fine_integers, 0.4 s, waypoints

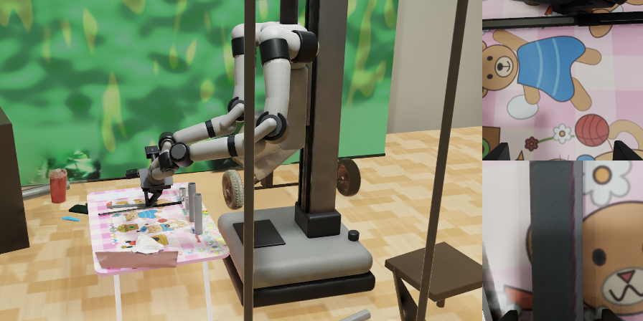R 508 -135 13, 32 -3 -95, -10 -99 -1, 32. L 499 45 144, 5 -71 -70, -100 -7 0, 45. Base. Camera 622 1759 857, -22 -91 -34, -97 24 0
50818,-13522,1318,30825,-1627,5149,3239,49909,4527,14417,18250,-16939,7703,4475,0,0,0

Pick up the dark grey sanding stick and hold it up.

51126,-13630,1493,30776,-1665,5338,3014,49912,4517,14403,18236,-16940,7719,4415,-6,1,0
